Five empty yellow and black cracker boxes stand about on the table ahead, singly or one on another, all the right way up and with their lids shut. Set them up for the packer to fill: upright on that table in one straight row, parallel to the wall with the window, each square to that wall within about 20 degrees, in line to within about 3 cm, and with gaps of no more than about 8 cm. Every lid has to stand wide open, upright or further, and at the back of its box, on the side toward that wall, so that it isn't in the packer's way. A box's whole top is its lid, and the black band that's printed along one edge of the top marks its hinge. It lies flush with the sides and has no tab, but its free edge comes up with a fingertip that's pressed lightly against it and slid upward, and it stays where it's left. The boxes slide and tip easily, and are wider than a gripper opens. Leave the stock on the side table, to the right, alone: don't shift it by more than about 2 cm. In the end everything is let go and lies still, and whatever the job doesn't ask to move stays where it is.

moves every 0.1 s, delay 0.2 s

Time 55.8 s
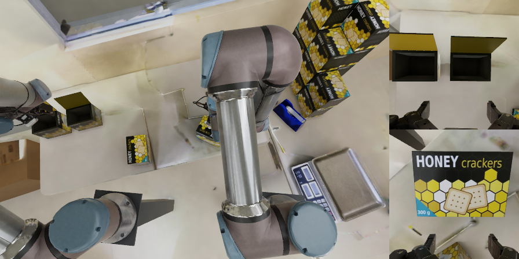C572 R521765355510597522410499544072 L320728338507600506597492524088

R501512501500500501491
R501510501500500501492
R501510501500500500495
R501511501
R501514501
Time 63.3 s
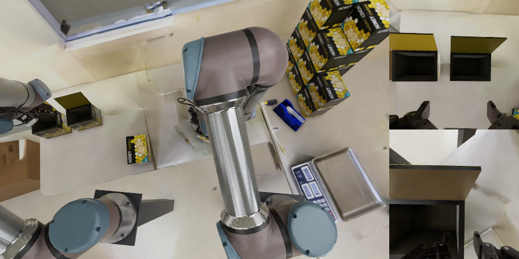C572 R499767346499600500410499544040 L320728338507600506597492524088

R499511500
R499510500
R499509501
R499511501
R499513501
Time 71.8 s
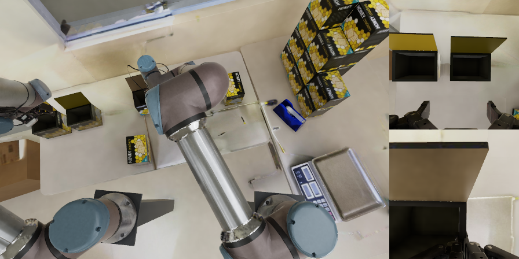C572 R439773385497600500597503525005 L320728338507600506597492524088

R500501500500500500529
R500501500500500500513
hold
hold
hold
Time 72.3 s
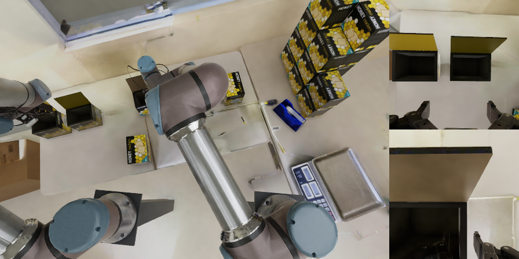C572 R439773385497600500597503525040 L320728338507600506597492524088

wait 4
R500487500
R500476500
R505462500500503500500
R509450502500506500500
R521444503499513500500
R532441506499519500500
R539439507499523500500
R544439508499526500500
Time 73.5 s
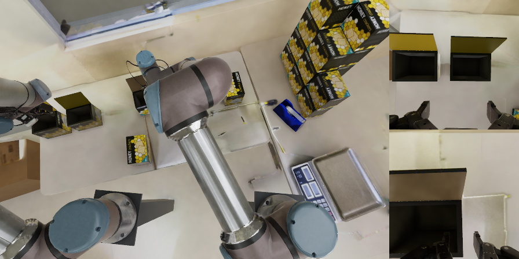C572 R440765385497600500597503523040 L320728338507600506597492524088

R535453506500521500500
R525467504500515500500
R514480502500508500500
R508489501500504500500
R504494501
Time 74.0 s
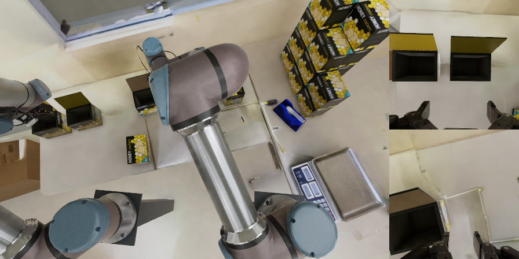C572 R451748387497600500600503500040 L320728338507600506597492524088

R502496501
R501498501
hold
hold
hold
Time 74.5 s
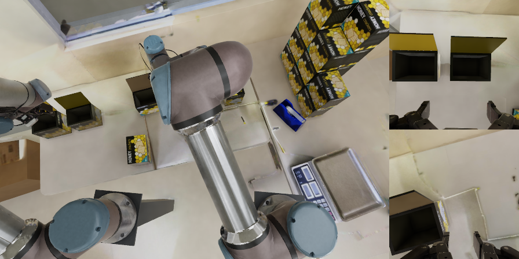C572 R453746387497600500600503496040 L320728338507600506597492524088

hold
R504502502500502501500
R518506507499510502500
R538512514497521503500
R561519520495533504500
R584525524493546505500
R603531525491556506500
R617534523490564507500
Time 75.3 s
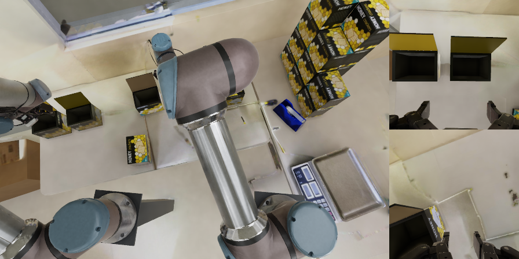C572 R460747390495600499598505481040 L320728338507600506597492524088

R624535520489568508500
R596527513491553506500
R594526508491552506500
R589524503491550506500
R587523500490550506500
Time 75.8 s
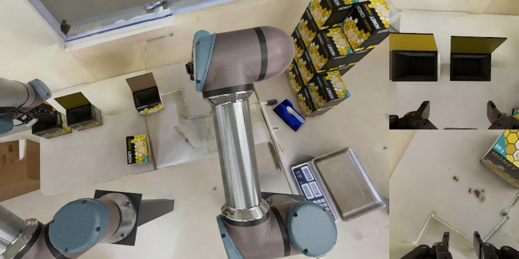C572 R493756397486599495569506428040 L320728338507600506597492524088

R579521498491546506500
R562516497493536505500
R541511496495524503500
R524508497497514502500
R512505497498507501500
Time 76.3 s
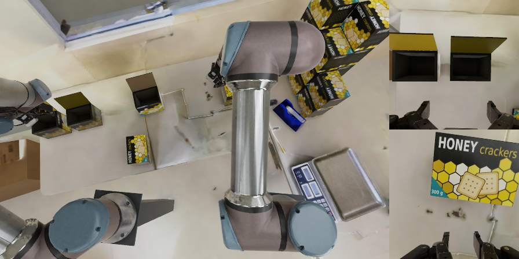C572 R517761398478597496527502404040 L320728338507600506597492524088

R505504497499503500500
R502503498
R500503498
R500503498
R500502498
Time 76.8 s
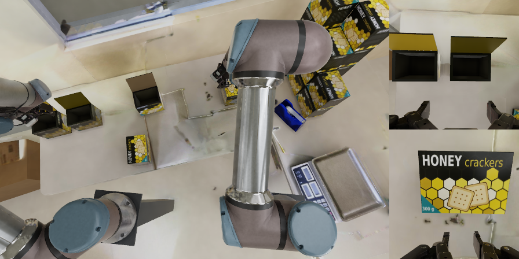C572 R522762397476597496519500402040 L320728338507600506597492524088

hold
hold
hold
hold
hold
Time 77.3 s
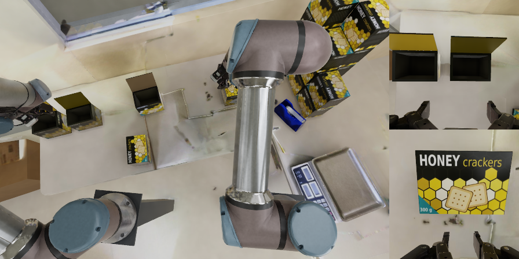C572 R522763397477597496519500402040 L320728338507600506597492524088

R500505501
R500510501
R500514501
R500517501
R500516501
R500514501
R500512501
R500510501
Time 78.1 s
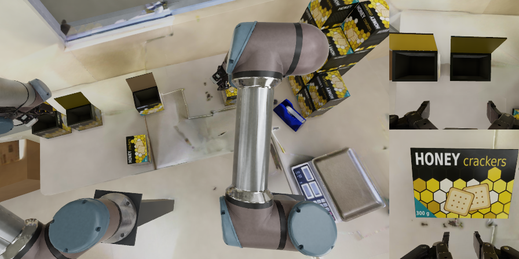C572 R522767397477597495519500402040 L320728338507600506597492524088

R500510501
R500511501
R500513501
R500516501
R501517501
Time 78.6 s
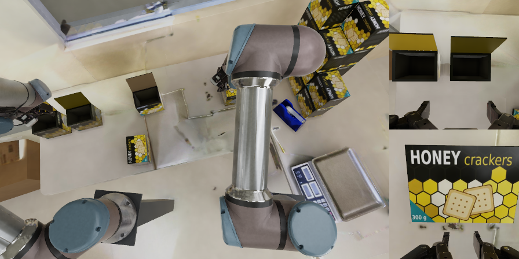C572 R522770397477597495519500402040 L320728338507600506597492524088

R503517502
R508512503
R512506503
R515499504
R515494504
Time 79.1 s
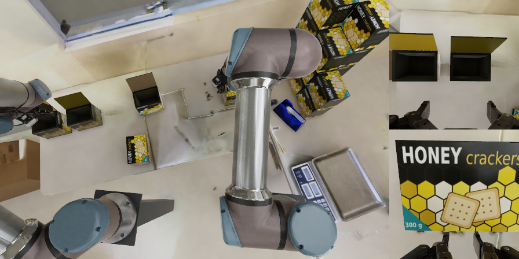C572 R522775397477597495519500402040 L320728338507600506597492524088

R515489504
R514484504
R514476504501501497500
R513470504501501494500
R516464505503501487500
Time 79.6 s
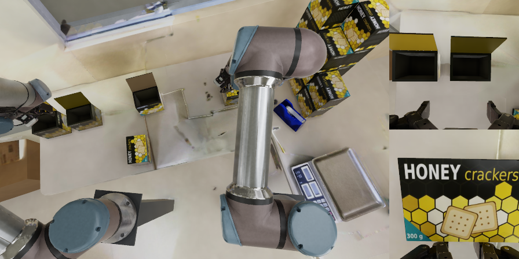C572 R526775397476597495519500402040 L320728338507600506597492524088

R518459505504500481500
R521458506505500476500
R525457507506500473500
R525462507505500478500
R523467507504500484500
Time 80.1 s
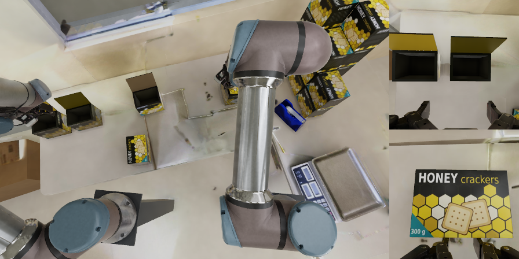C572 R531766398488599497518499402040 L320728338507600506597492524088

R521474506502500490500
R519479506501500495500
R518483505
R519485505
R520488505
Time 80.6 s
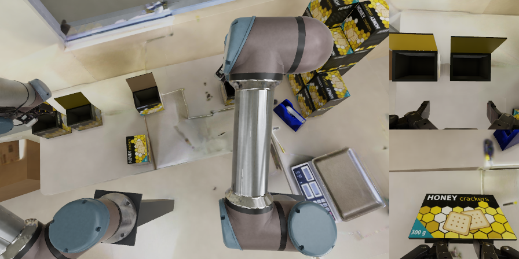C572 R538756400507600501519500402040 L320728338507600506597492524088

R520490505
R521492505
R521494505
R521496505
R521497505
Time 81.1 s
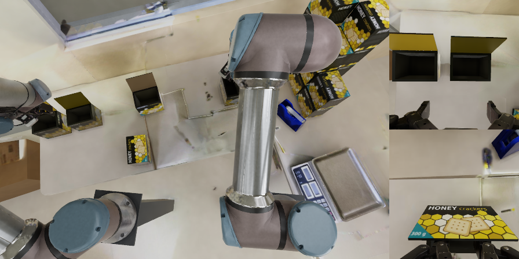C572 R544753401507600501519499402040 L320728338507600506597492524088

R516497504
R516498505
R515498505
R514498505
R513498504
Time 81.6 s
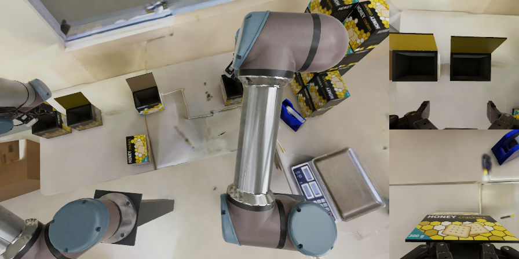C572 R549753401507600501519499402040 L320728338507600506597492524088

R513498504
R512498503
R511498503
R511494503
R512490504
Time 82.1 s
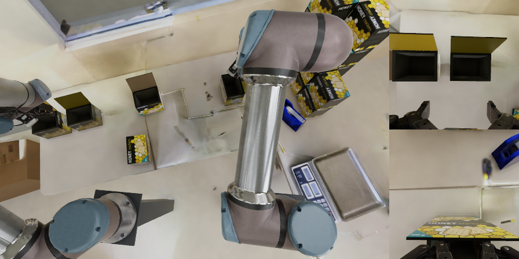C572 R553752402508600501519499402040 L320728338507600506597492524088

R514486504
R515483505
R512486504
R508489503
R505493502
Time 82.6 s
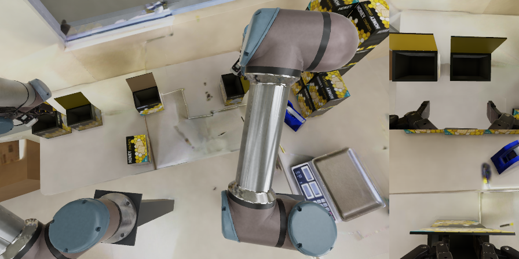C572 R556750403508600501519499402040 L320728338507600506597492524088

R503495501
R502496501
R501497501
R501497501
R500498501
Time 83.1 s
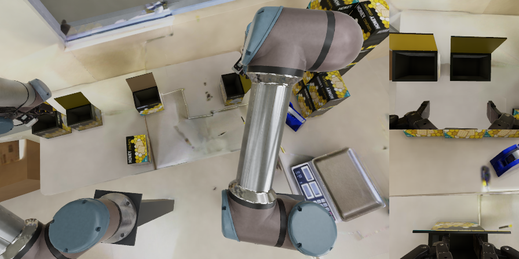C572 R558748403508600501519499402040 L320728338507600506597492524088

hold
hold
R487511510500500501500
R458533529500500504500
R428556545499500506500
R418564545498500507500
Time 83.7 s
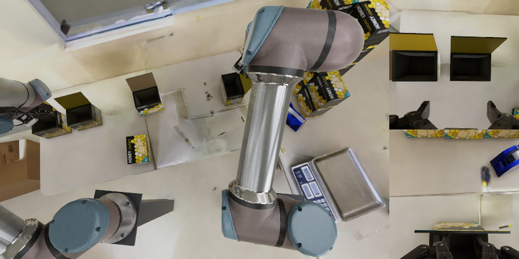C572 R557748404507600501519500402040 L320728338507600506597492524088

R433553535499500506500
R454537521499500504500
R474522510
R486512504
R493507501
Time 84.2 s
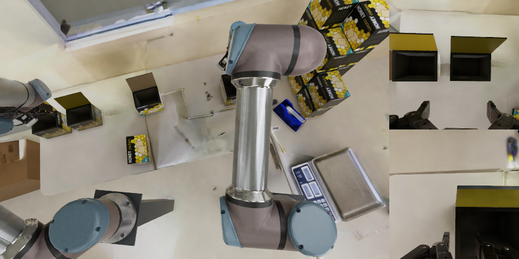C572 R539762416501600501518500402040 L320728338507600506597492524088

R496505499
R498504499
R499503499
hold
hold
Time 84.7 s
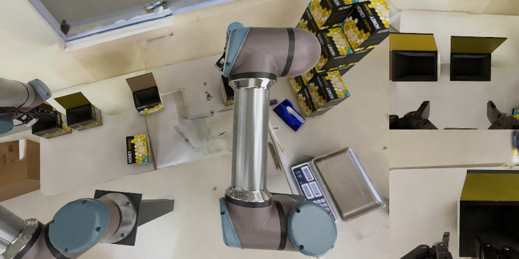C572 R537764417501600500518500402040 L320728338507600506597492524088

hold
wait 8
R500498501
hold
hold
hold
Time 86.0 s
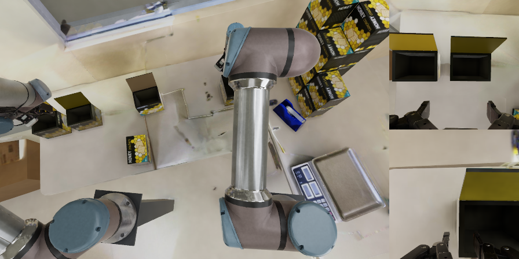C572 R537764417501600500518500402040 L320728338507600506597492524088

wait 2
R500505500
R499510500
R499515500
R499519500
R499520499
R500518499
R500516499
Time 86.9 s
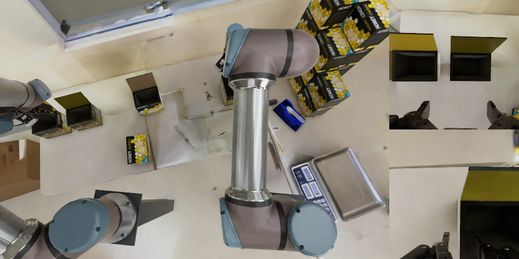C572 R537766417501600500518500402040 L320728338507600506597492524088

R500514499
R500512499
R499512499
R499514499
R499516499
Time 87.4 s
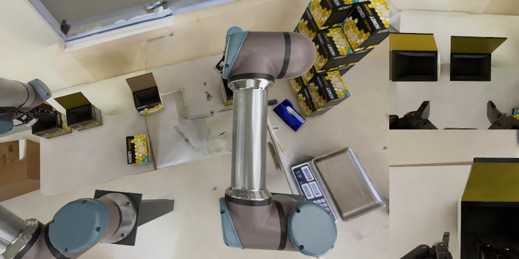C572 R537770417501600500518500402040 L320728338507600506597492524088

R500513499500499500460
R500510499500499500460
R500506499499499500460
R500503499
R499502498499500500469
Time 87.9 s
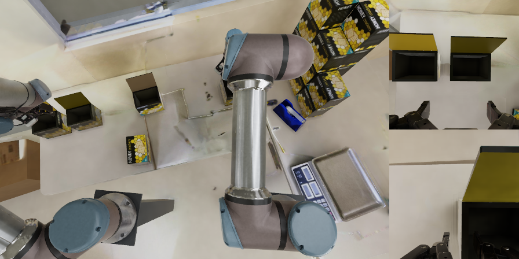C572 R537773417501600501519500402040 L320728338507600506597492524088

R499501498499500500485
R499501498
hold
R495488497500497500500
R491475496500495500496
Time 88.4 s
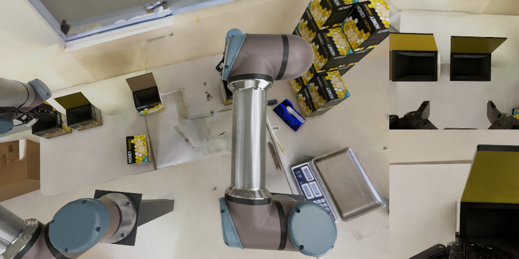C572 R537773417501600500519500402005 L320728338507600506597492524088

R480461492500488500496
R471451490500482500496
R464446487500477500496
R459444485500475500496
R457442485500473500496
R456442484500473500496
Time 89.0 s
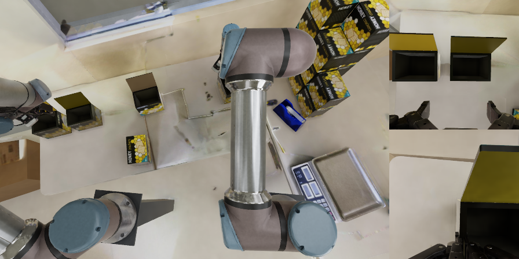C572 R531762415501600500532500405005 L320728338507600506597492524088

R466456488499479500496
R476470491499485500496
R486483494499492500496
R493491497500496500496
R496496498
